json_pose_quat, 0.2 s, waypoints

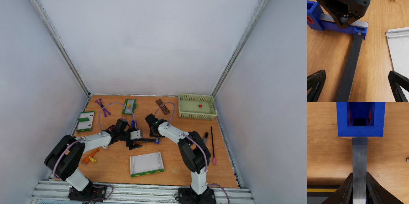R 350 -81 40, 29 -1 -96, -2 -100 1, 16. L 294 38 63, 13 -73 -66, -99 -17 -1, 92. Camera -51 -64 895, 63 2 -77, 3 -100 0
{"right": {"position": [0.350, -0.081, 0.040], "rotation": [0.006, 0.989, -0.011, 0.146], "gripper": 0.016}, "left": {"position": [0.294, 0.038, 0.063], "rotation": [0.259, 0.695, -0.591, 0.317], "gripper": 0.092}}

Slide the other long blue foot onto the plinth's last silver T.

{"right": {"position": [0.352, -0.080, 0.031], "rotation": [0.007, 0.989, -0.011, 0.148], "gripper": 0.000}, "left": {"rotation": [0.259, 0.695, -0.591, 0.318]}}
